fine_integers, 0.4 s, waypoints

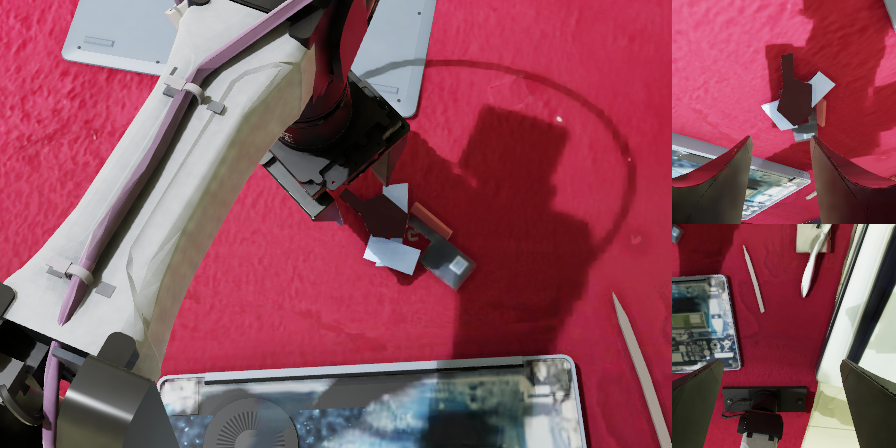R 271 -270 300, 44 -1 -90, 0 -100 0, 87. L 421 15 71, 9 -5 -99, 65 -75 10, 43. Camera 158 12 702, 35 2 -94, 1 -100 -2
27083,-26950,29973,30535,-56,7139,8700,42051,1496,7076,28640,10782,1082,4334

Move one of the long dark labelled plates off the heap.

27085,-26950,29976,30535,-55,7142,8700,42460,-102,5476,28289,11157,920,4275
